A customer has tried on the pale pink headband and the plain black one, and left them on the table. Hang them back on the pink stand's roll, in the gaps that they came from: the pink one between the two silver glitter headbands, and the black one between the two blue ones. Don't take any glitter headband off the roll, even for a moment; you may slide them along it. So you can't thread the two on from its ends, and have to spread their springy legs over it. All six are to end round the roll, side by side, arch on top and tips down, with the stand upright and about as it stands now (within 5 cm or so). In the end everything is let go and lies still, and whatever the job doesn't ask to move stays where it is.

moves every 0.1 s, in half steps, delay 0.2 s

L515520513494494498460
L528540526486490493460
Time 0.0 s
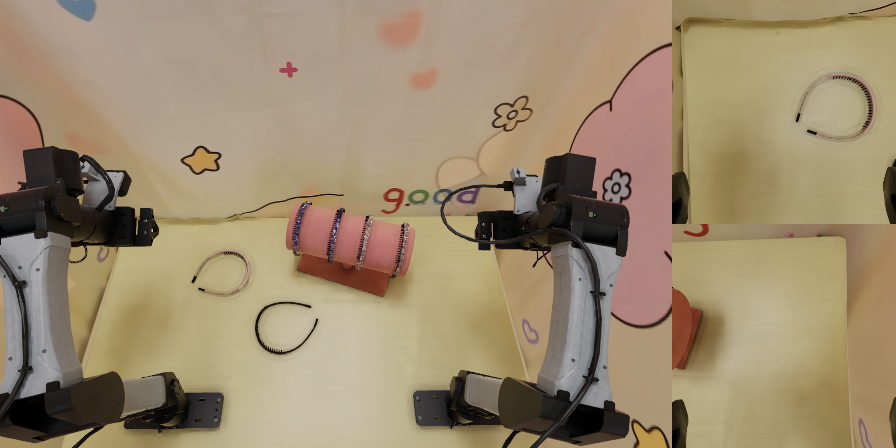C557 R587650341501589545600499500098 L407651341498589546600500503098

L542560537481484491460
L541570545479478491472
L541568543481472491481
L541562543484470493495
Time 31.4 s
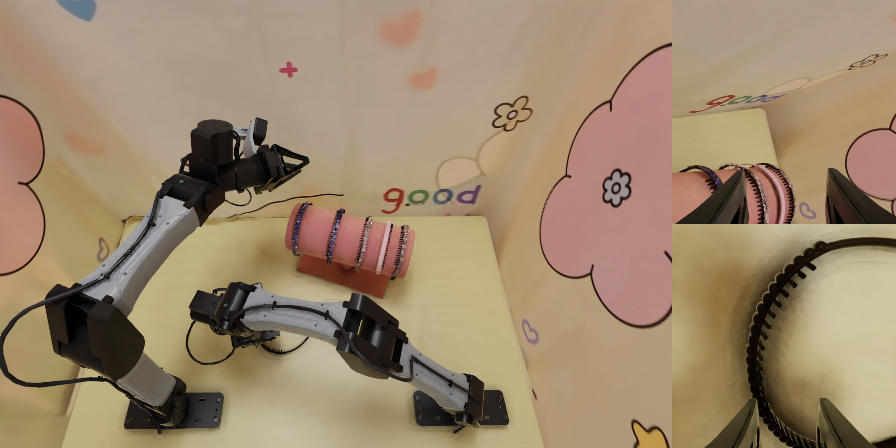C557 R464720312504599512596493527029 L488642377582531548545414478041

R477496509505494514500
R482500507503496512500
R485500507503496510500
R485498507503498508500
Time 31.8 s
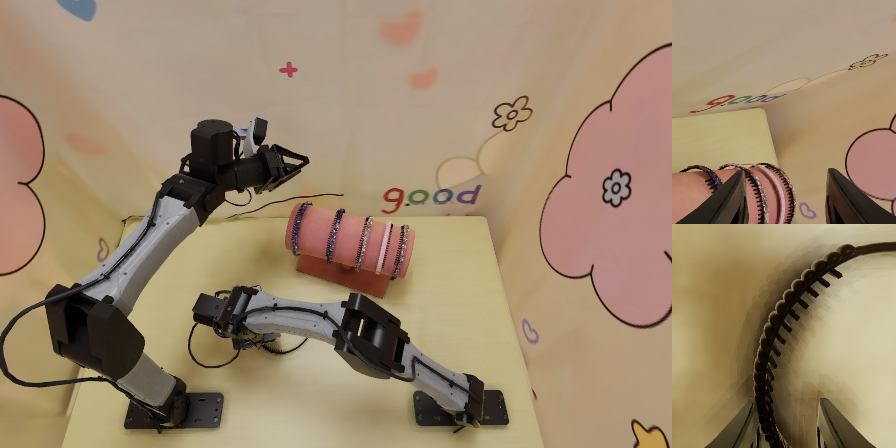C557 R463724312501599513595495530029 L488642377582531548545414478041

R487500507503498508500
R487502507502498506500
R487504507502498506500
R488504505502498506500
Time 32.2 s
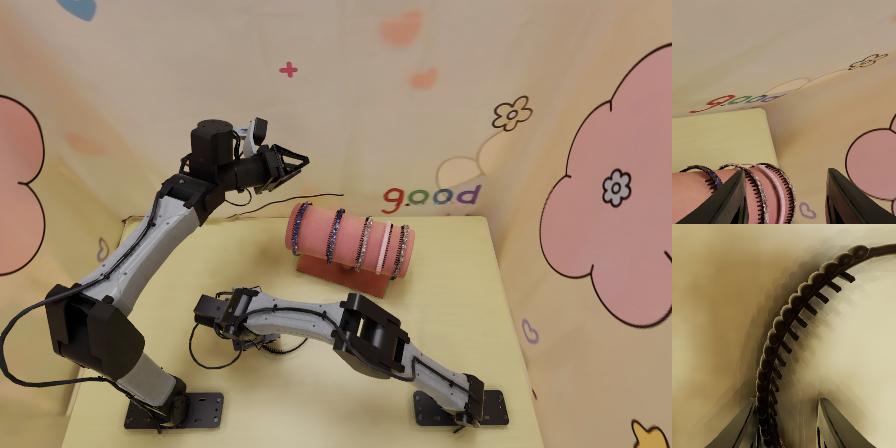C557 R462725312500599514595496530029 L488642377582531548545414478041

R492504503
R496504502502496502470
R498504502502496502470
R498504502502498502488
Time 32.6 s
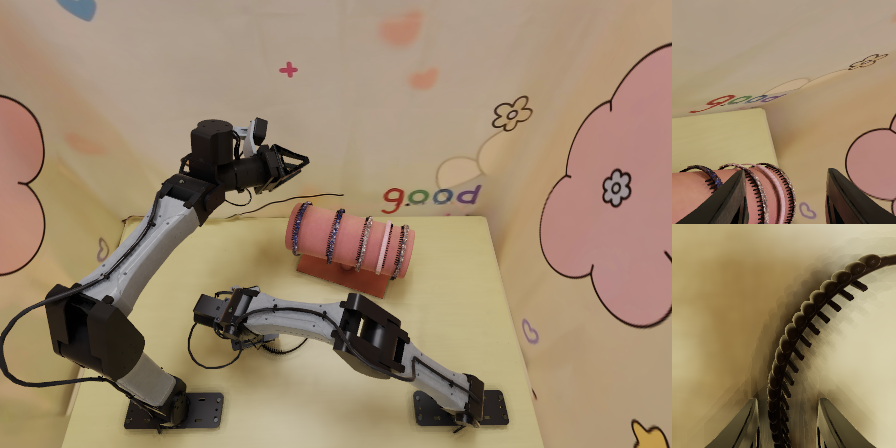C557 R461725313498599514595498531021 L488642377582531548545414478041

R502504500500498500494
R504504500500498498494
R504504500500500498494
R504504500
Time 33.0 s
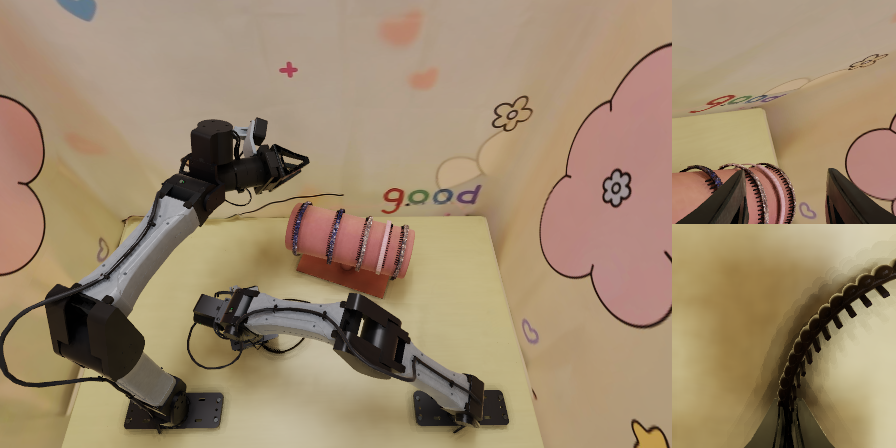C557 R460725313496599514595499532007 L488642377582531548545414478041

R504504500
R504504500
R504504500
R504504500
R504504500
R504504500
R502504500
R502504500
R502504500
R502504500
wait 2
R500482500497504508494
R498460500497506516494
R500432502494512528494
R498402506492516536494
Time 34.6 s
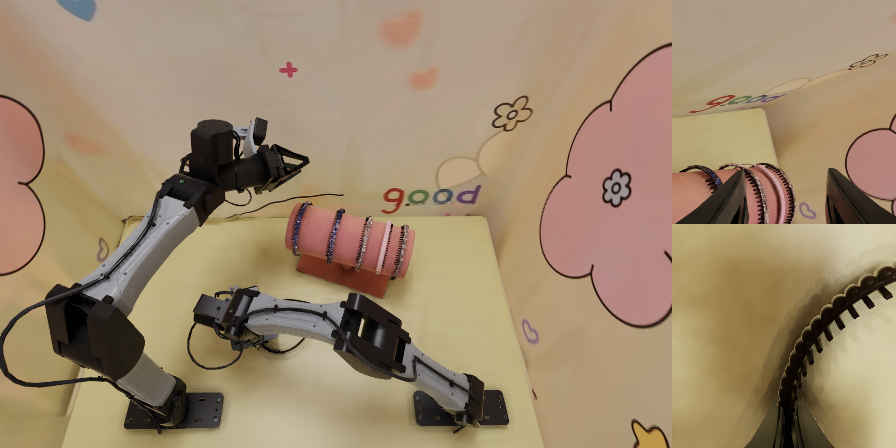C557 R460725313495599515595500532006 L488642377582531548545414478041

R487398509493514538494
R471376516497514548494
R467366518496514554494
R471376514497512550494
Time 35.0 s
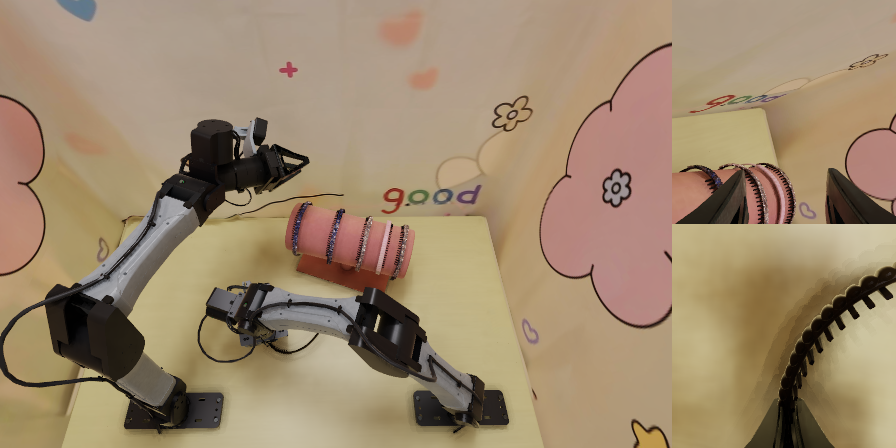C557 R465719313489599511597508524006 L488642377582531548545414478041

R473370520496514554494
R474366524496514556494
R479376521497512552494
R478368525498512554494
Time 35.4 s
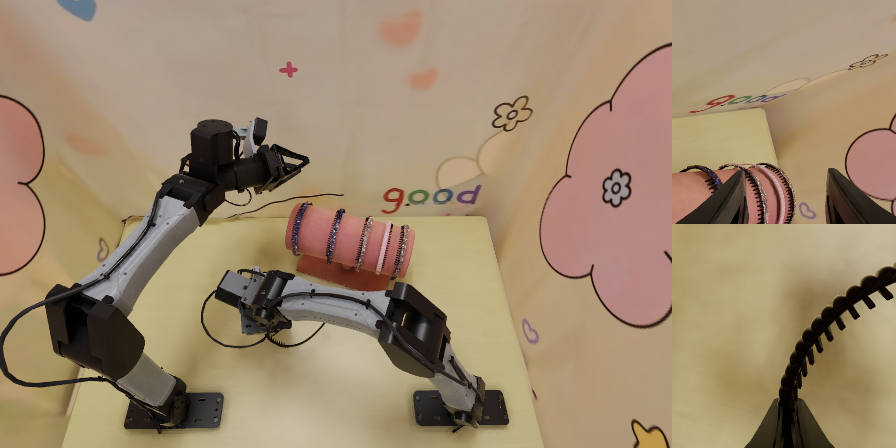C557 R466709315476597510596522517006 L488642377582531548545414478041

R480364525498514558494
R481374521498512554494
R484366525500512556494
R484360529502512558494
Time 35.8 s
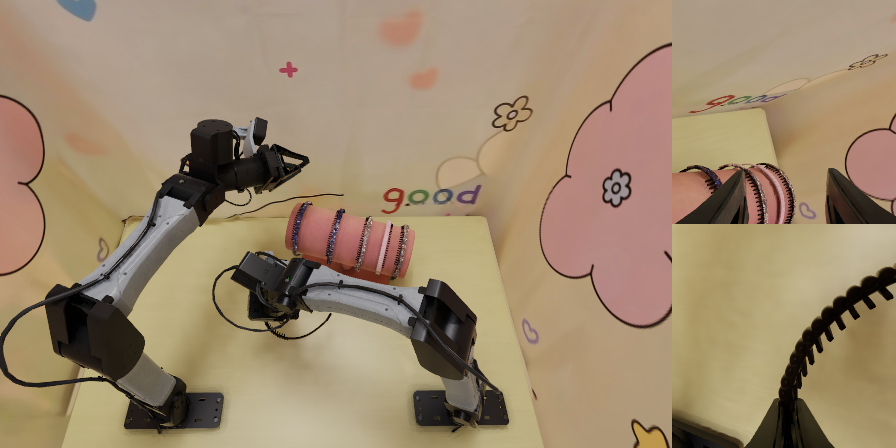C557 R468697319460591510591540506006 L488642377582531548545414478041

R486370525502510554494
R490362529502510556494
R494356530502512558494
R494366526502510554494
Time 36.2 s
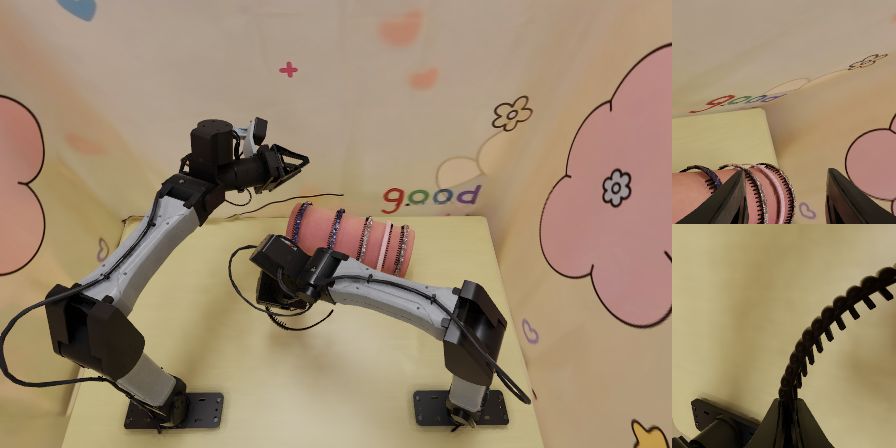C557 R470687323446583513584554498006 L488642377582531548545414478041

R498358526504510556494
R500354528506510561494
R502364524506508557494
R506358528506510559494 L493498485502496504500
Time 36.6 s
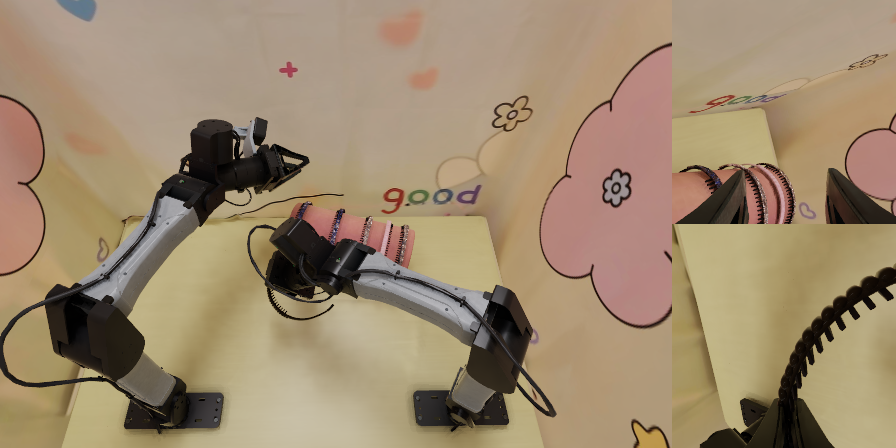C557 R472677328435574516573567490006 L488642377582531548545414478041

R508350529508510561494 L486494473505492510500
R506358524508508557494 L482494469507490513500
R514352527510508557494 L471490450511486519500
R518348527510508559494 L468494438514482523500
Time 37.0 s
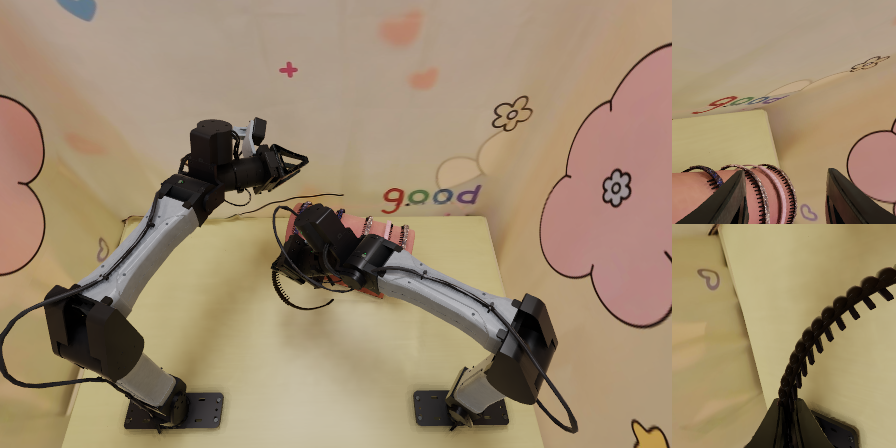C557 R476669332426564521561577483006 L488642377581531550547414478041

R518358523512506555494 L468502440512482525500
R522354526514506557494 L464504437514480529500
R526352528514506559494 L460508437516478531500
R526358526514504557494 L462516441514478531500
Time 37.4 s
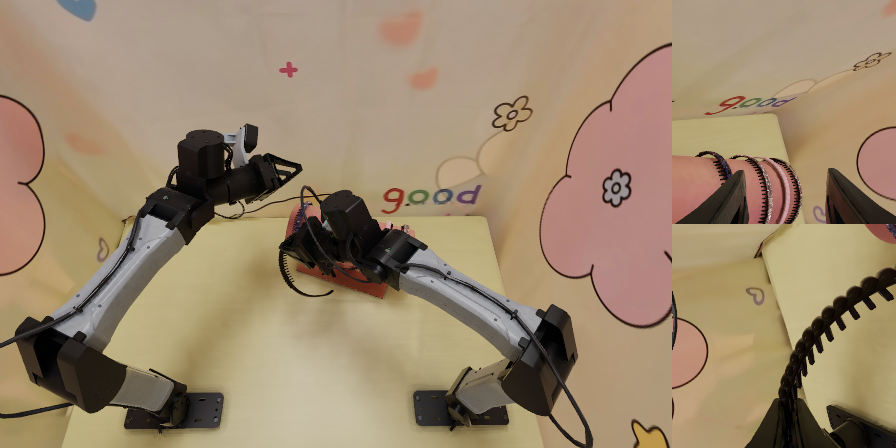C557 R481658338417549527544587476006 L484637367575533558555420475041

R532356532518504557494 L460518437516476533500
R536354532520504557494 L458516435518476535500
R534362528522504554494 L460522441516478535500
R536366528525504550494 L458522437518476537500
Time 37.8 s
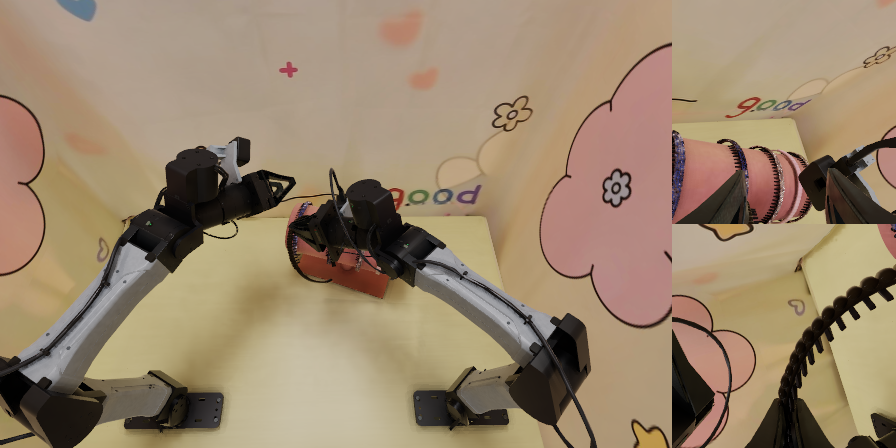C557 R485651345413537533528592472006 L482635357567535565564429473041

R536370528527502548494 L458526433521476540500
R531380520527500542494 L462530443516478537500
R520392501528496534494 L464532441519478539500
R505402484526492526494 L468534442523476542500
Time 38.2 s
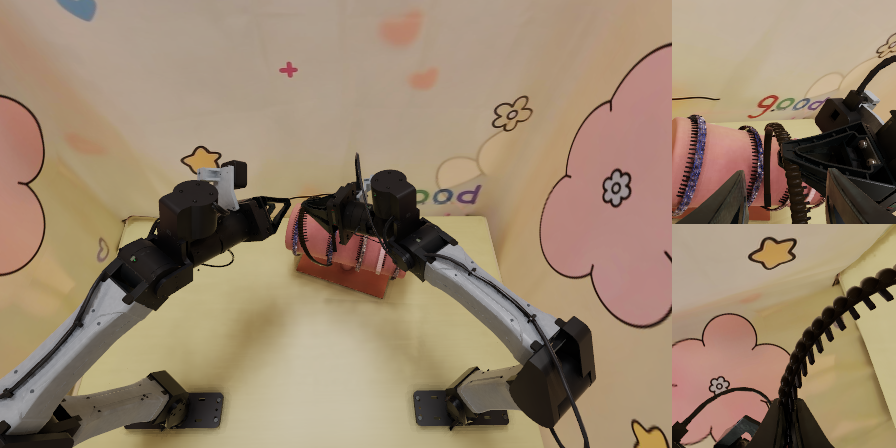C557 R491645354412523540512595471006 L480635345559536572575441470041

R501408478525492522494 L473540456518480537500
R503414478525492520494 L485540461521478540500
R503416480525492518494 L490540471525476542500
R503418480525494518494 L496540474522480538500
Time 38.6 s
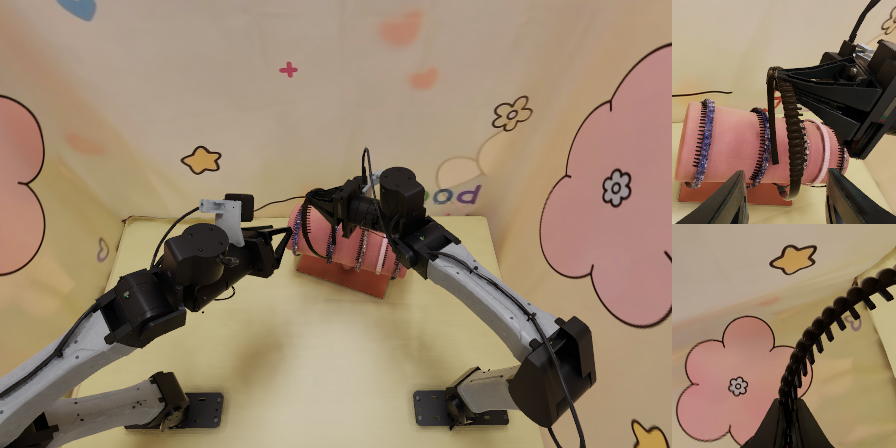C557 R492642356411518541506596472006 L480636334550536579584456467041

R505424482521494515494 L497536488522478534500
R505438486517496511494 L498530504522474530500
R502460494512498507494 L506534504520476527500
R500478502506500504494 L510532501518482525500
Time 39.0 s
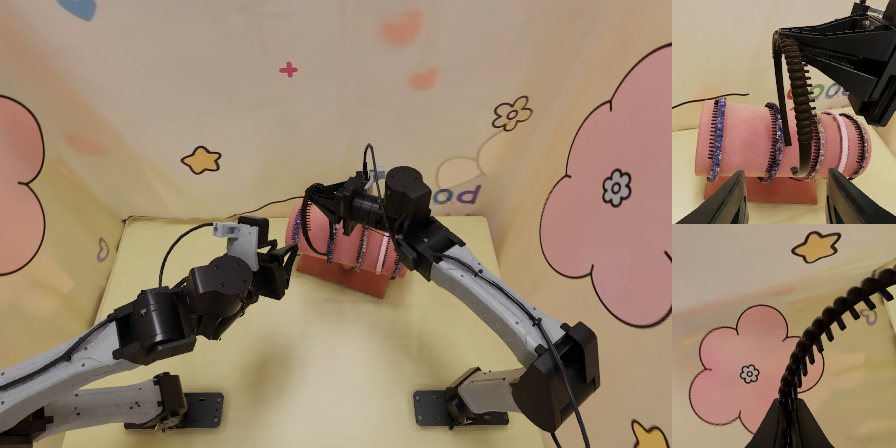C557 R493635353409509540501598479006 L484640328542534584590472467041

R500488504 L496522506515484519500
R500494504 L491516507513484515500
L493518510513484515500
R500504504 L499524508511486515500
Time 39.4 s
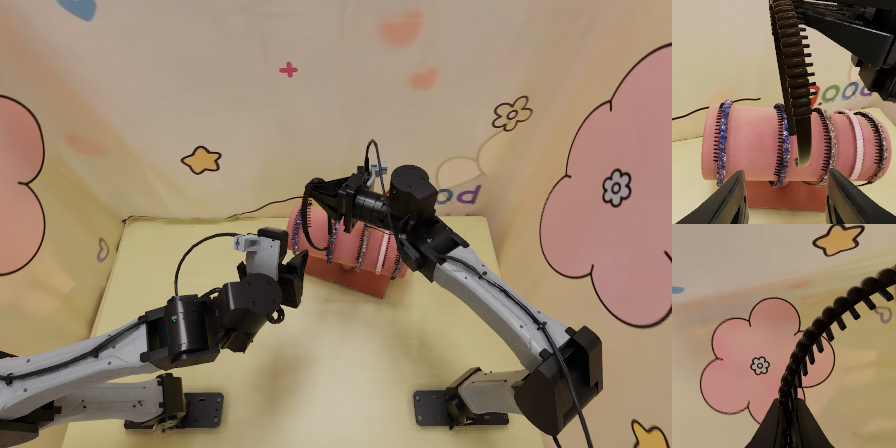C557 R493632353408506539499598482006 L488643327536532587593480469041

R500506504 L502528506511488517500
R500508502 L502526506509488517500
R500508502 L500524504509488517500
R500506502 L496522504507490515500
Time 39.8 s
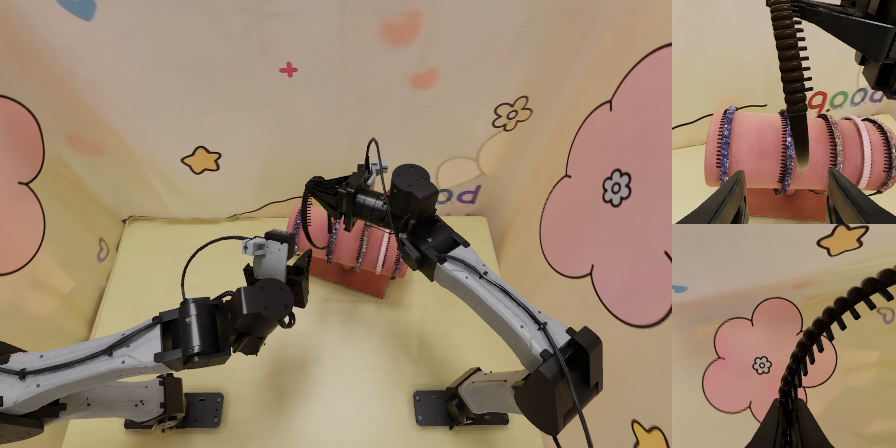C557 R493631353408506540499598483006 L490644328532530590595484472041

R500506502 L490516503507490511500
R500508502 L486512503505492508500
R498506502 L486512503505494510500
R498506502 L488516501503494510500
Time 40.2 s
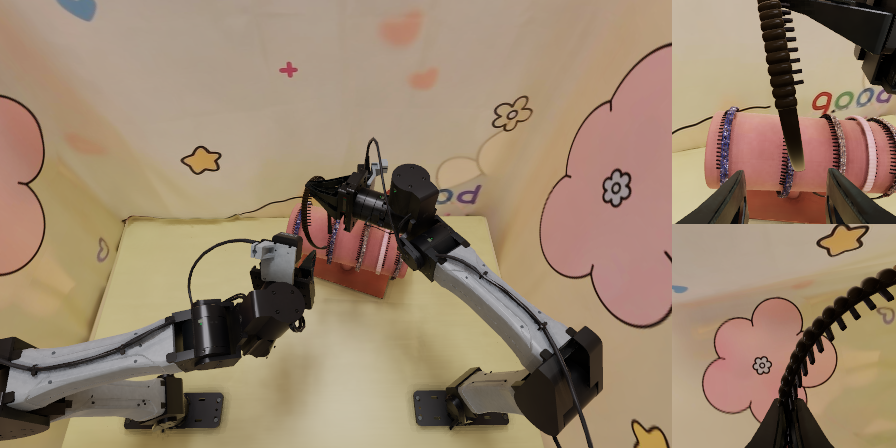C557 R493631353408506540498598482006 L491645328529528591595486474041

R498506502 L488516501503494510500
R498506502 L488514501501496508500
R498506500 L492510501502498506500
R500504500 L494504500
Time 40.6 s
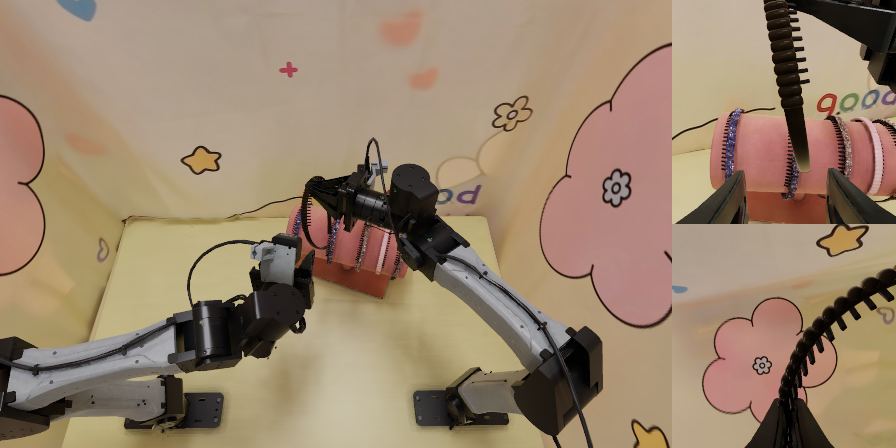C557 R493631353408506540499598482006 L490646328527528592596489475041

hold
hold
hold
hold
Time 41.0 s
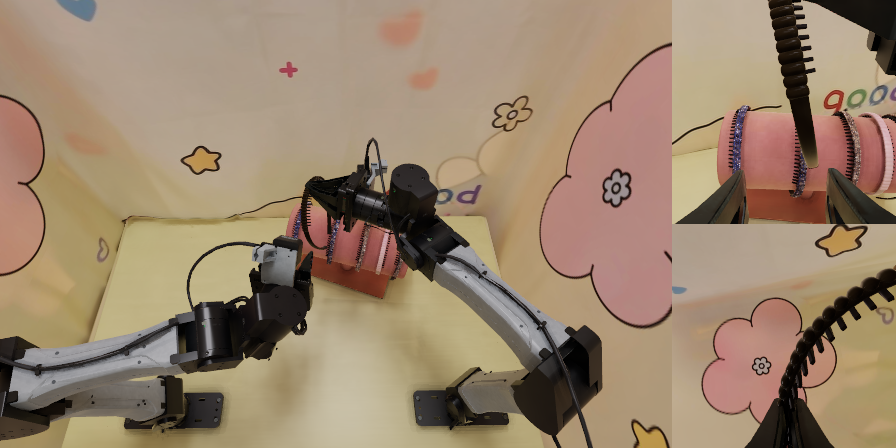C557 R493631353408506540499598482006 L490647328526528593597491476041

L506494502496500494493
L512490507491498489493
L519488513485498483495
L527488520480498477500
L528500526478500476500
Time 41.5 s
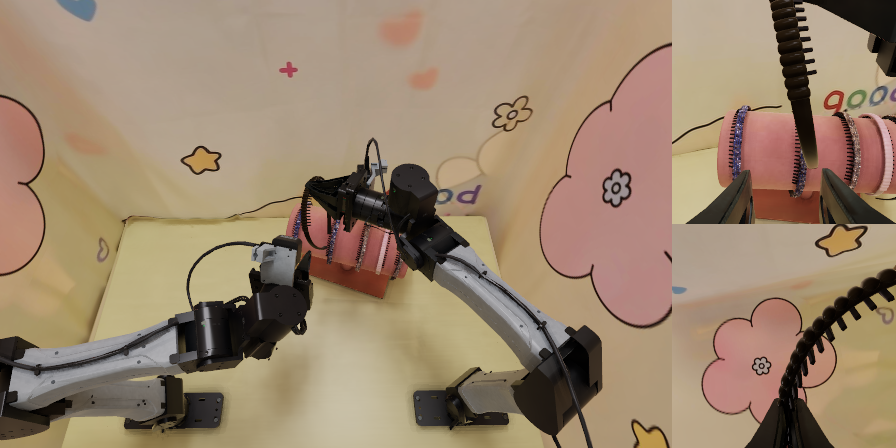C557 R493631353408506540499598482006 L490646328526528592597490476035

L526510528477500478500
L522514524479502483500
L523512520485502487500
L521510517489502491500
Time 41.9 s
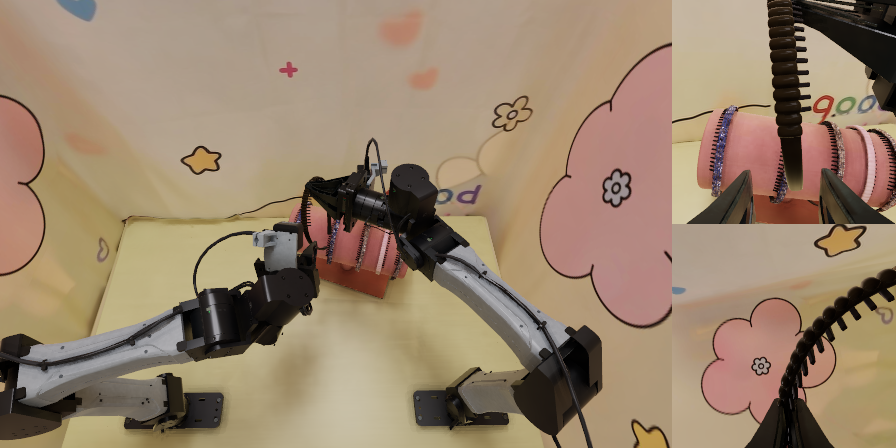C557 R493632353408506540499598482006 L492645332527533591596479480035

L519508517492502493500
L519506521494502494500
L516502523494502494500
L519500519497502492500
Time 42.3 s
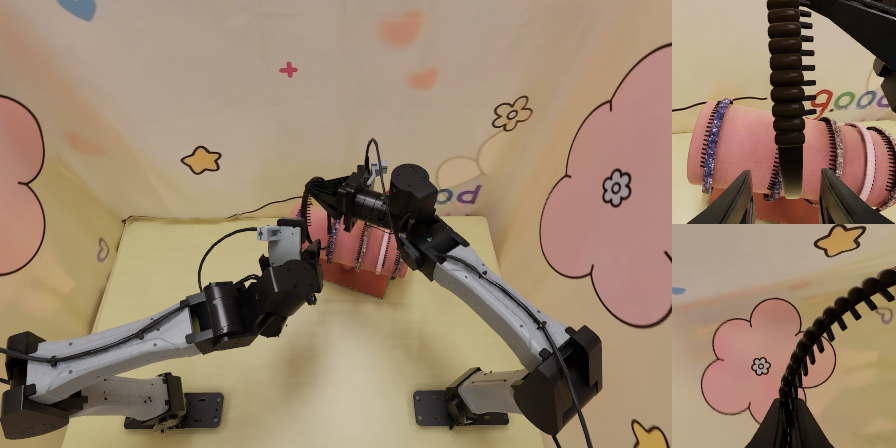C557 R493632353408506540499598482006 L494647334527536589595476481035

L517498515496504494500
L517494509498504494500
L515494509498504494465
L514496507498502496465
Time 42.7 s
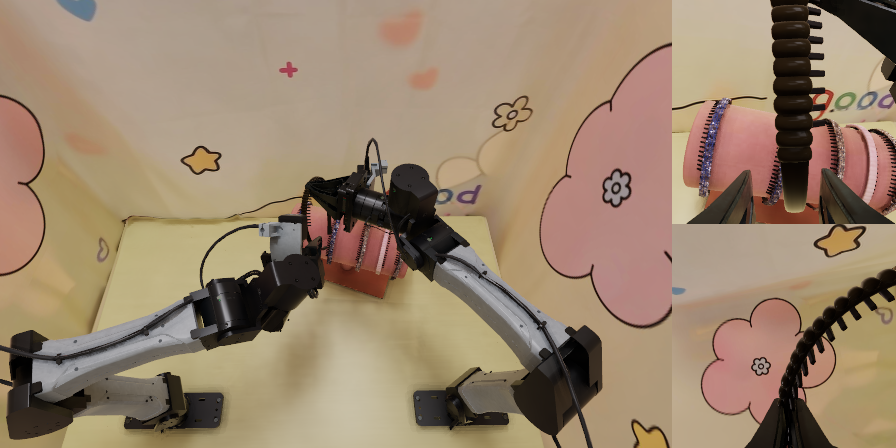C557 R493632353408506540499598482006 L494648336527537589595475481035

L514496507498502496486
L508498507498500498493
R496500496 L506496506498500498493
R496500496 L504498504498500498493
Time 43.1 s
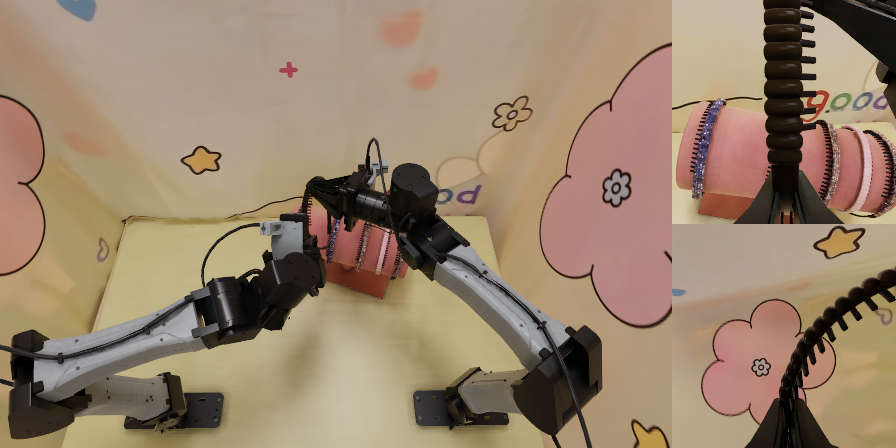C557 R493632354409506540499598482006 L495648337529537589594474480008

R496500496 L502498502
R496500496
R496500496
R496500496
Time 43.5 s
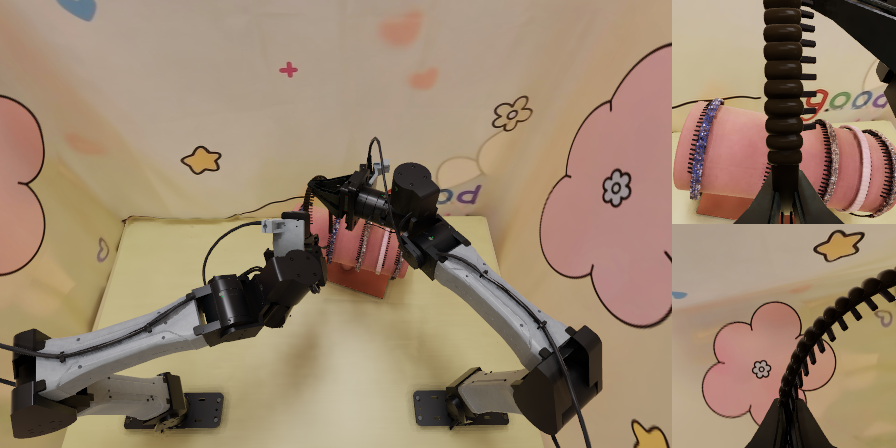C557 R494632354409506541499598481006 L496648337529537588594474480008

R496500496
R496500496
R496500496
R496500496
R496500496
R496500496
R496500496
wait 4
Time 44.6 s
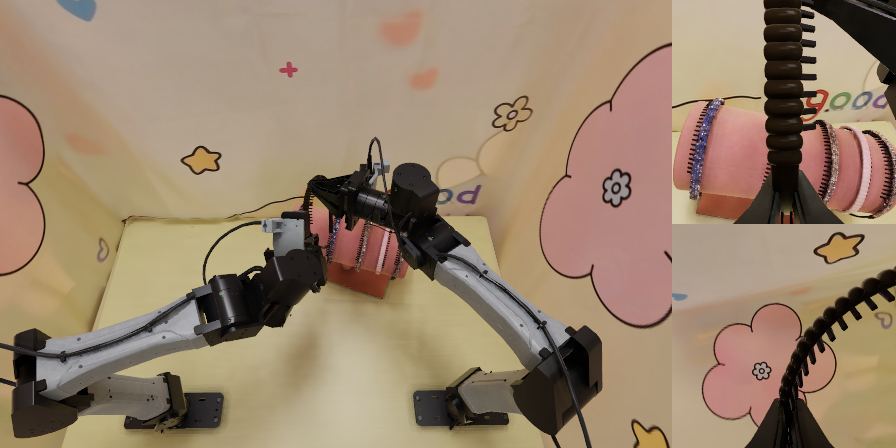C557 R494632354409506541499598482006 L496648337529537588594473481008

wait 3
R500504502508498503494 L502504504500502504493
R500506506514496503494 L499512508495504508493
R499510512524494508494 L497524518493504514493
R499514518531492510494 L496532526489506519493
R499518522535492512494 L492540532488506523493
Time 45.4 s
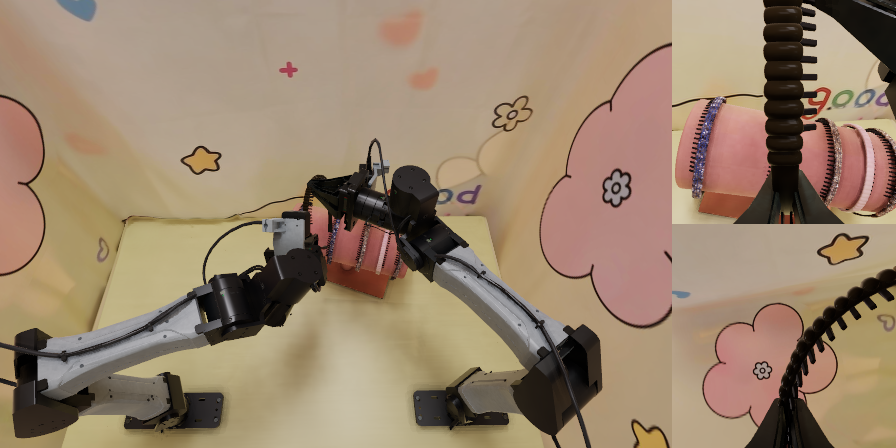C557 R494632355409504542497599485006 L495649338528539588595475481008

R499518522539492513494 L490542531486508525493
R501516518541492513494 L490540529488508525493
R503512514543494513494 L490538529488508525493
R509514511545496513494 L496538526488510525493
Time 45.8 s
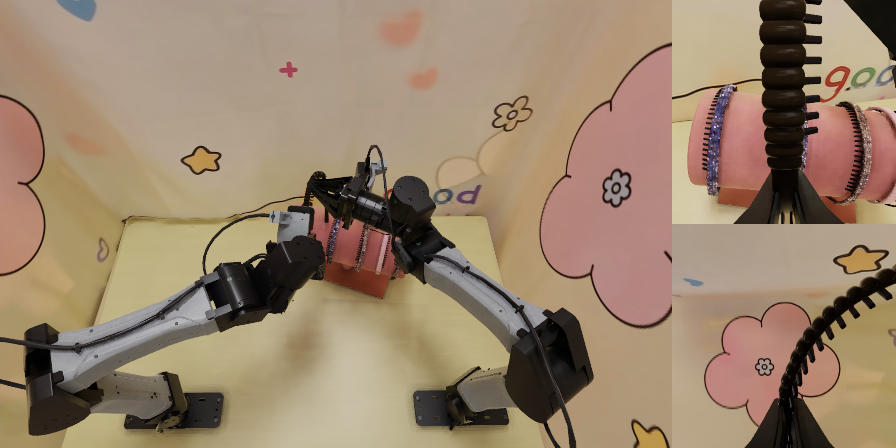C557 R493636359409490539491600503006 L494656343525549583597485480008

R515514509545498513494 L498538524488510527493
R518512505541498511494 L501532520490510523493
R516508503536498508494 L503524516491508519493
R512502499526498506494 L501514508495508514493
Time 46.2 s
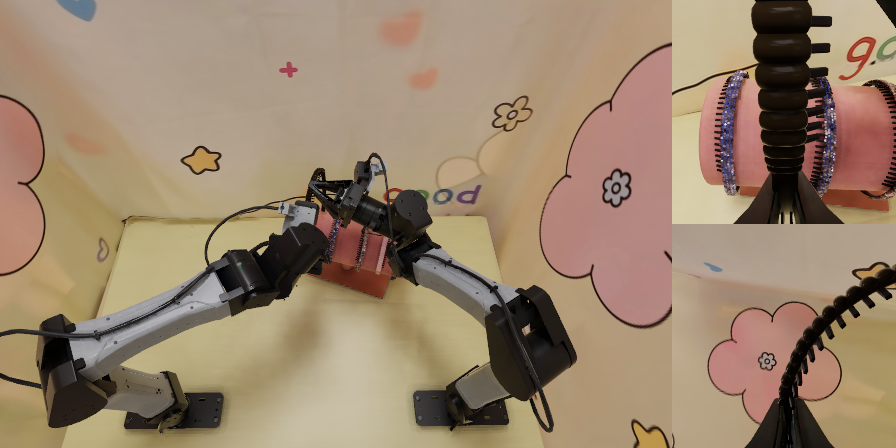C557 R494640361410478536485596522006 L493663348520558579598495479008

R510498499516498503494 L502506502497506508493
R508498499508498501530 L502502498500506504493
R506498500504496500530 L502502496500506502493
R508500503504498500522 L500502496498504504493
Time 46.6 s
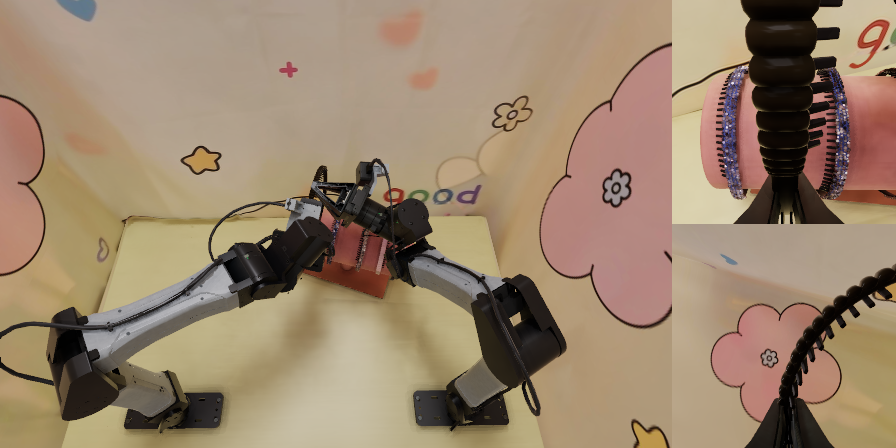C557 R494640361410473534483594531010 L493664349518560578597499478008

R513502511 L496508494498504506493
R513502515 L494508494497504508493
R509506515 L492512493495502508493
R534510504 L492510493496502506493
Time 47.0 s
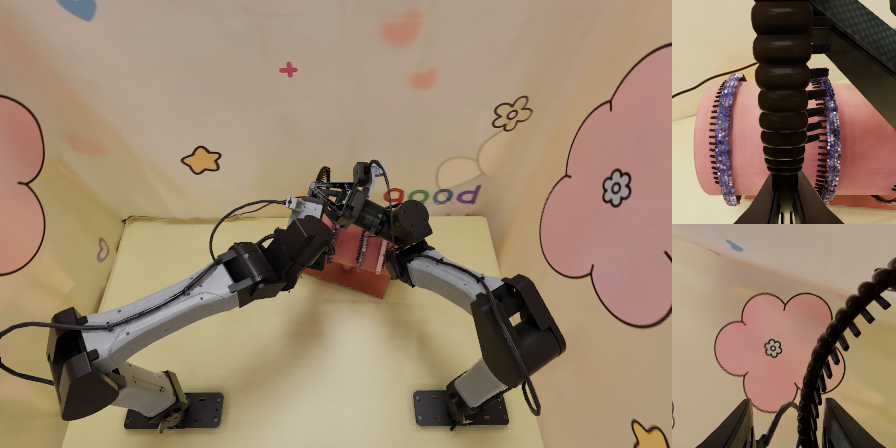C557 R494639359409471530482593533035 L494663349521559578597498476008

R557514492 L492510493
R579514481 L493520491502500502493
R588494468 L491528487508498501493
R579474461506500504500 L491534485510498499493
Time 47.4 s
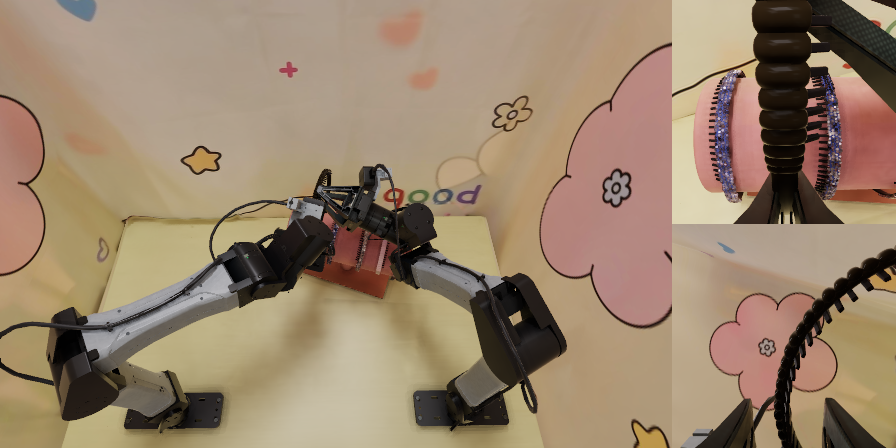C557 R498645359409474531484594530035 L494664349521560577597499475008

R577470459508498505500 L493530487518498495493
R577474459506498504500 L499520490527498488493
R554484470 L502524494533498486493
R527484480 L504524502535496484493
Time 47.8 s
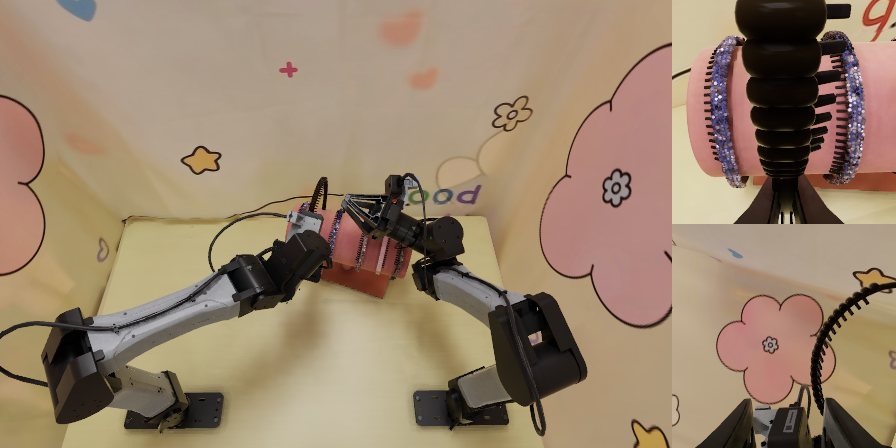C557 R512644355409473533483594531035 L492674347519560578597503475008

R507484486 L509522513533496484493
R505488492 L511516517533496484493
R502488494 L513500517527496484493
R502488496 L511504515519496487493
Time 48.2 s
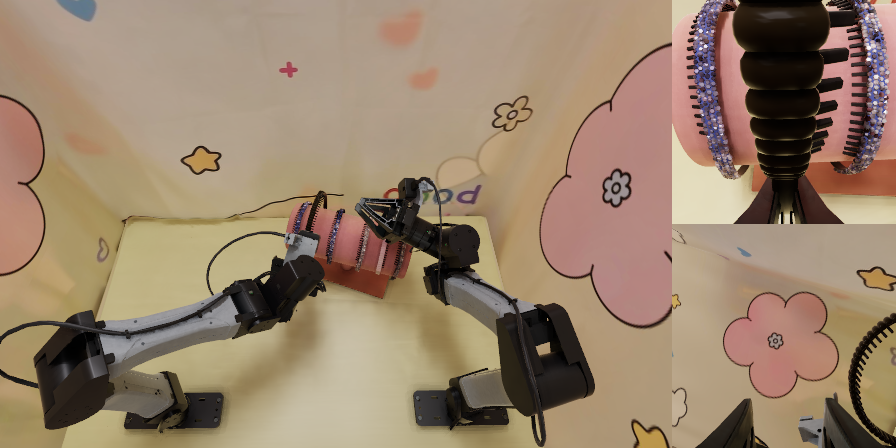C557 R517643353409472531482593532035 L491683346521551584597503474008

R502490498 L511508511513498491493
R502494500 L506512506508498495493
L502520504494498500493
R502502504 L500520500484498503493
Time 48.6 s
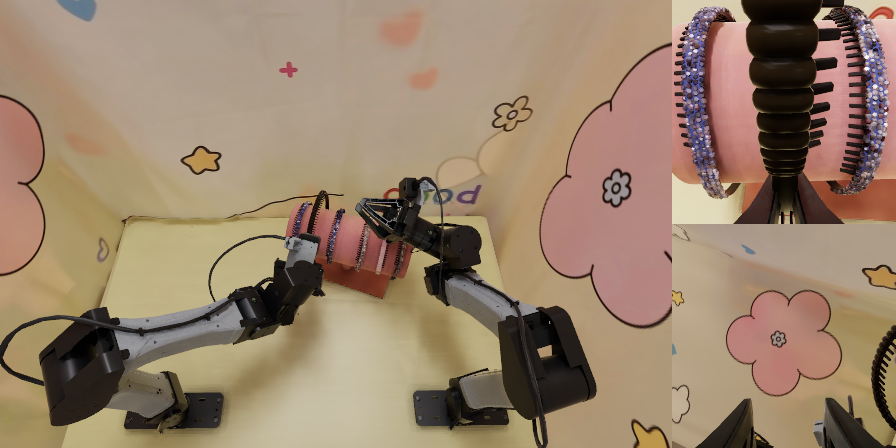C557 R517642352409471531482593533035 L492684348523543587597501474008

R502504506 L502518498480498503493
R502504506 L500516496476498502493
R500504504 L499522490470498504493
R500502504 L497526486470498504493
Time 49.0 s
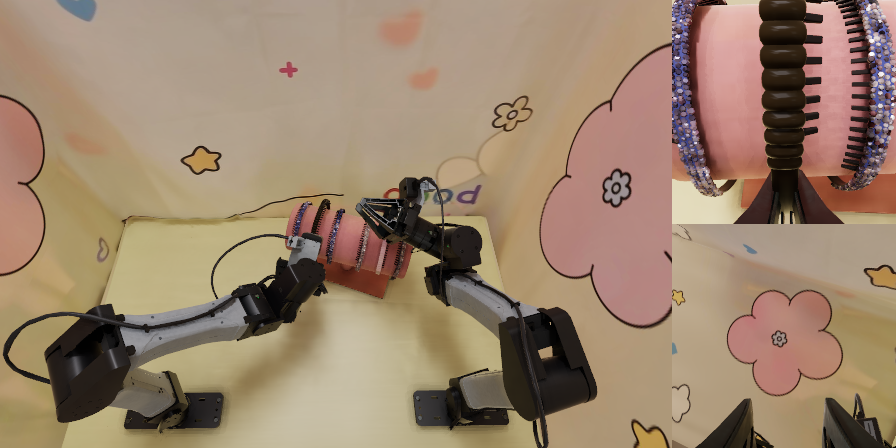C557 R517642351409471531482593533035 L493686348522549585597502474008

L497526486474498504493
L495524486482498503493
L495520490488496501493
L498512494492496499493
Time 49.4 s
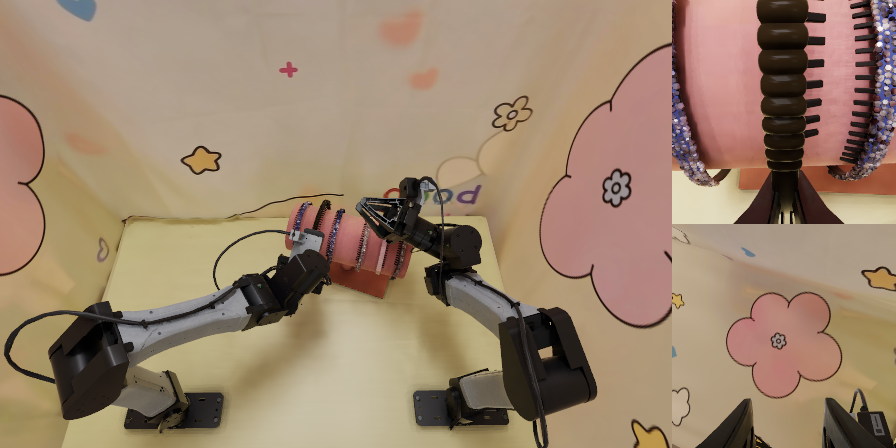C557 R517642352410471532482593532035 L493687348521558578596501474008

L500506498496496498493
hold
hold
hold
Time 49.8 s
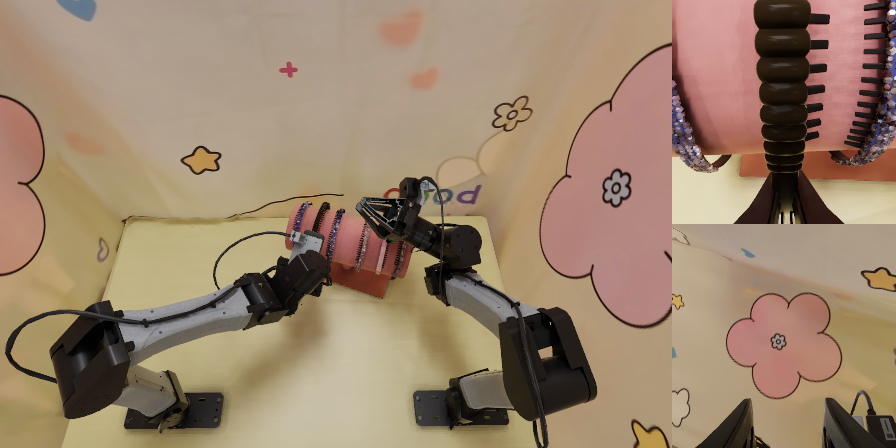C557 R517642352410471532482593532035 L492689347520561576596502474008

hold
hold
hold
hold
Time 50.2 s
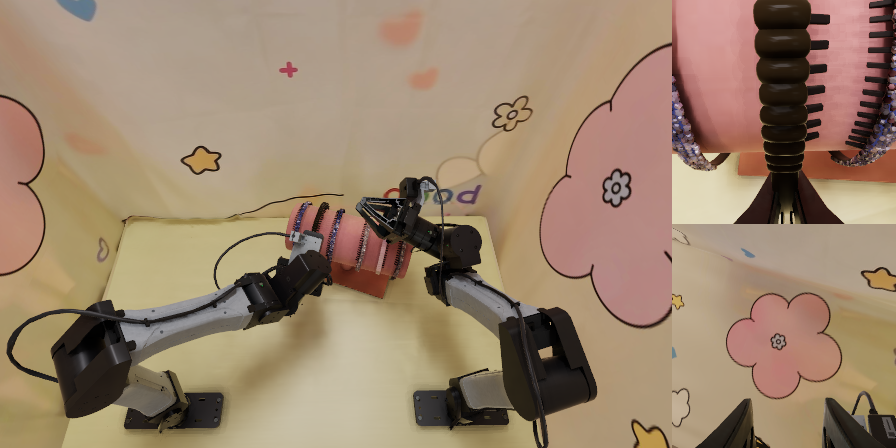C557 R517642352410471532482593532035 L492690347520562576597500475008

L500500498500500502519
L500500500500500502519
L498500500500500502516
hold
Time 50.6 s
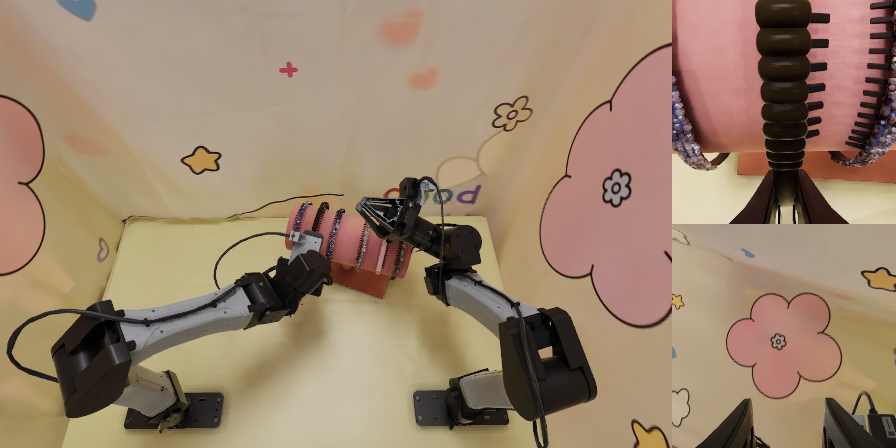C557 R517642352410471532482593532035 L492690347519562576597500475018

L502496500
L502496502
L497478484
L492462467
L483434449502498498508
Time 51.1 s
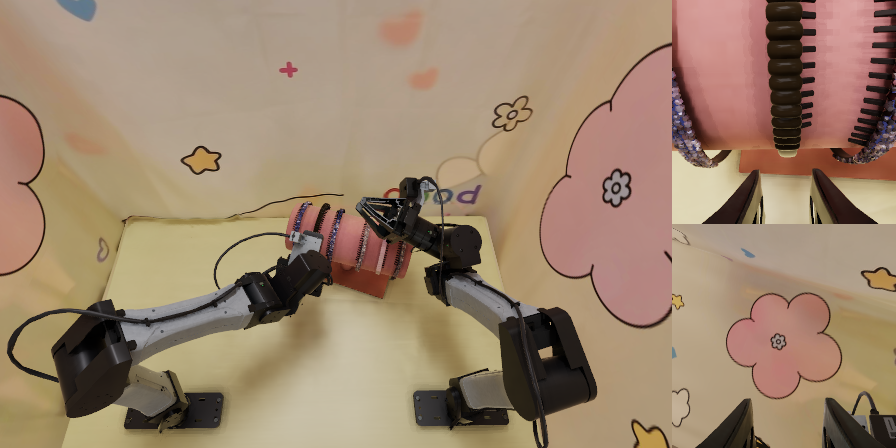C557 R517642352410471532482593532035 L492690346519563576597501475026

L480404437502498496508
L474380440504496496527
L470378444502496498523
L465400456500494504527
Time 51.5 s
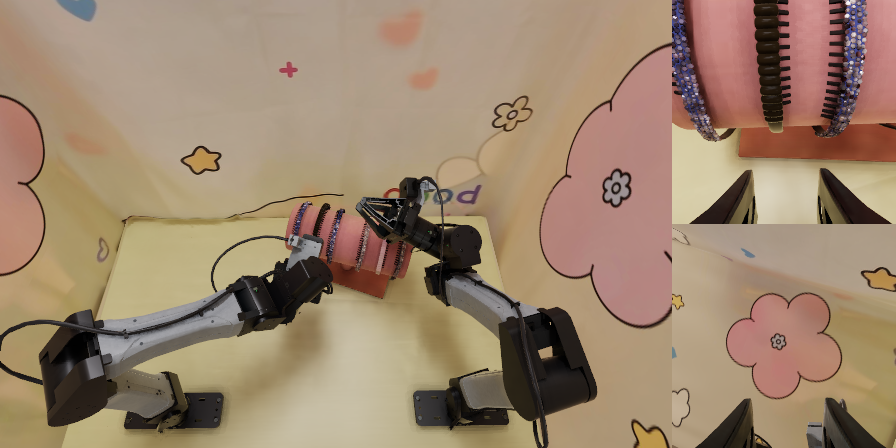C557 R517642352410471532482593532035 L493678338522562575596499473043

L464420464497494508515
L468458476497494510508
L471484484497496510500
L475504490499496508500
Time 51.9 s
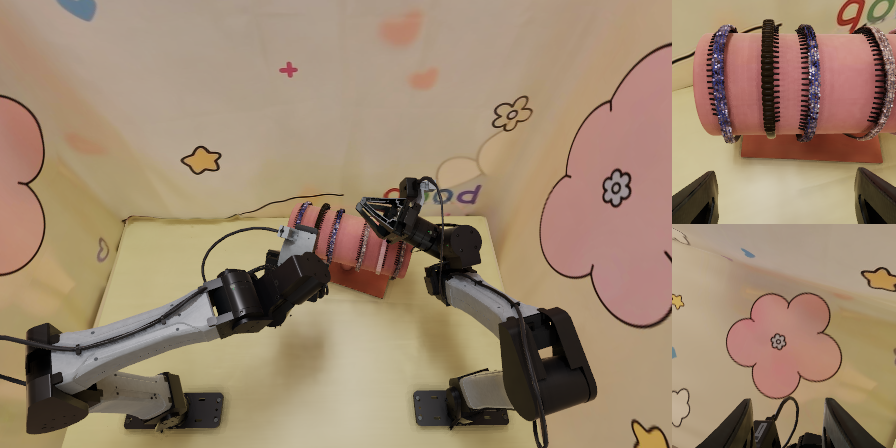C557 R517642352410471532482593532035 L492663333522561576597497474069

L480504493
L486498495
L488498495
L490498495
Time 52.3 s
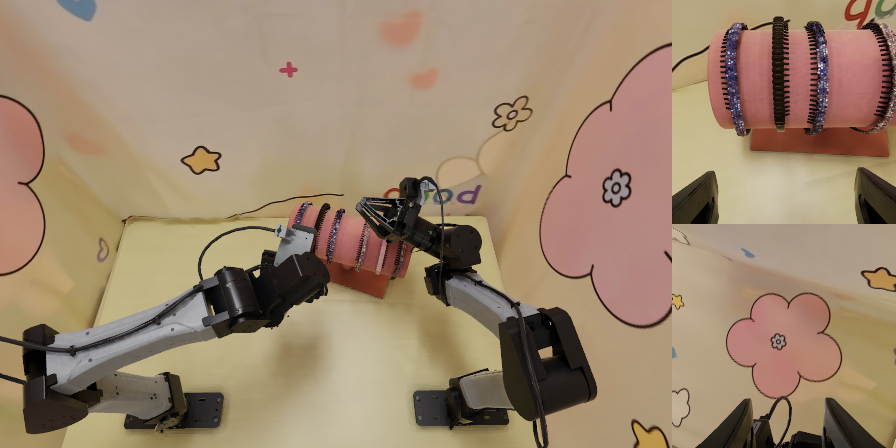C557 R517642352410471532482593532035 L490662332519562576597500475069

L490500497
L494502498
L498504500
L500502500
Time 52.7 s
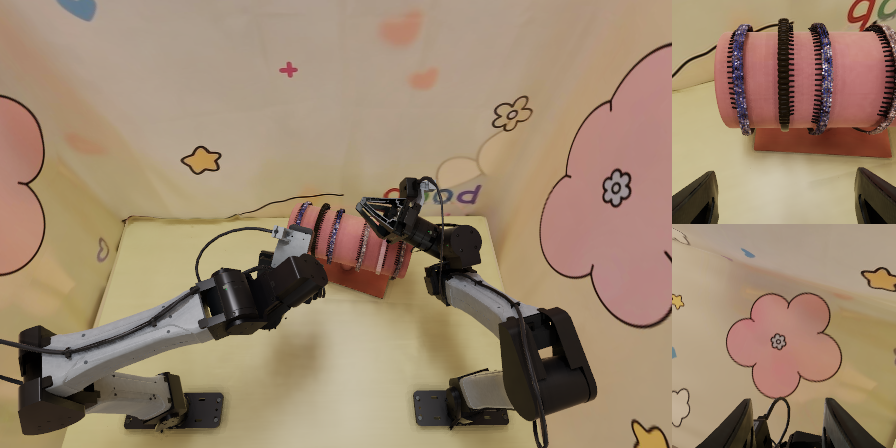C557 R517642352410471532482593532035 L489661332519562577597500476069

hold
hold
hold
hold
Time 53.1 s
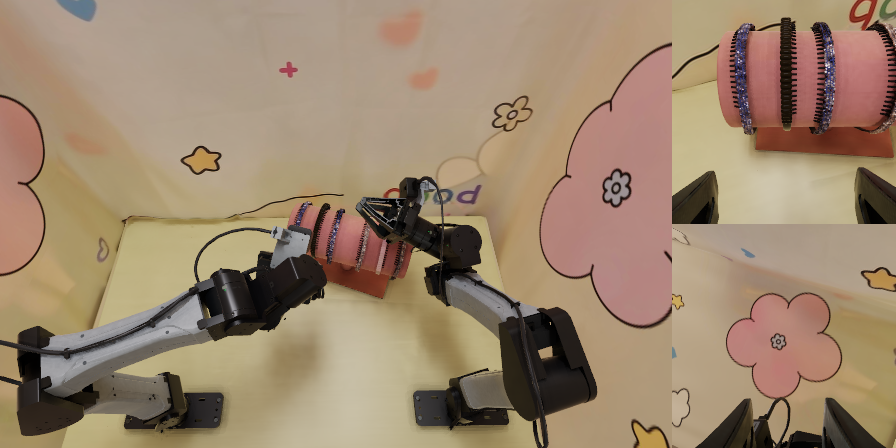C557 R517642352410471532482593532035 L488662332518562577597500476069

hold
hold
hold
hold
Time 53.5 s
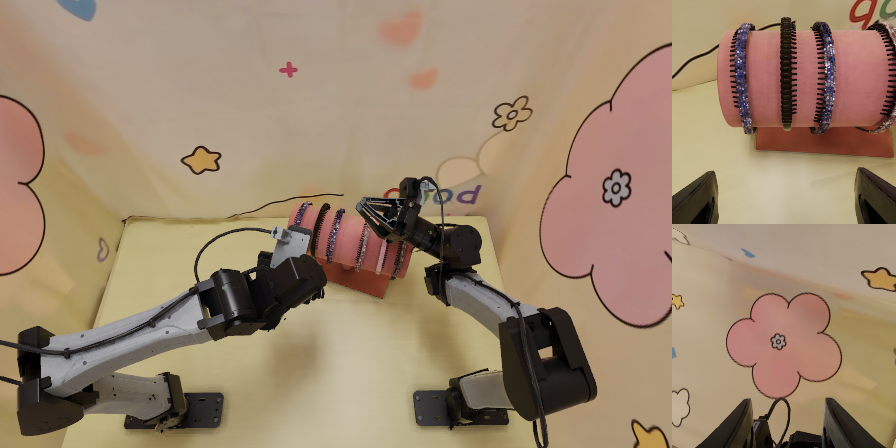C557 R517642352410471532482593532035 L488662332518562577597500476069

hold
hold
hold
